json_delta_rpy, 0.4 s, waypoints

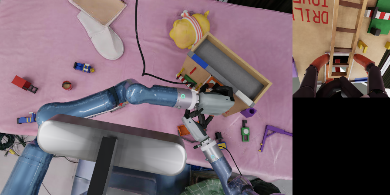R 427 -214 148, 94 -33 9, 34 93 -12, 47, tips 29 97 122, 23 136 141, 4 69 73, -14 77 67, -32 79 67. L 456 -219 266, 77 -17 -61, -34 -92 -18, 27, tips -18 95 116, -2 120 149, 7 71 81, 25 77 72, 45 80 77. Camera 228 -36 1111, 18 4 -98, 20 -98 0

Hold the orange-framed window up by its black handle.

{"right": {"position": {"x": 9.1, "y": -5.4, "z": 1.0}, "rotation": {"roll": 0.0, "pitch": -0.2, "yaw": 0.1}, "grip": 0.00, "thumb": {"thumb_x": 0.1, "thumb_y": -0.4, "thumb_z": 0.4}, "index": {"index_x": 0.0, "index_y": -0.3, "index_z": 0.0}, "little": {"little_x": 0.0, "little_y": 0.0, "little_z": -0.1}}, "left": {"position": {"x": 0.0, "y": 0.0, "z": 0.1}, "grip": 0.00, "index": {"index_x": 0.0, "index_y": -0.2, "index_z": -0.1}, "ring": {"ring_x": 0.0, "ring_y": 0.0, "ring_z": 0.1}}}
